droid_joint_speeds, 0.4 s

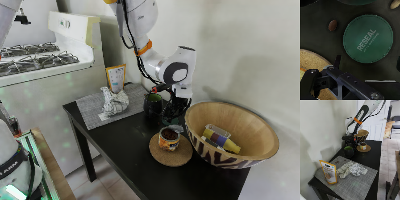R joints -16 36 5 -108 -5 144 81, 620 -119 35, 0 1 -100, 100 2 0, 89. Camera 108 -441 503, 61 60 -53, 72 -69 4

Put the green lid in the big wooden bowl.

[0.01, 0.03, -0.01, 0.01, 0.01, 0.02, 0.00, 0.00]
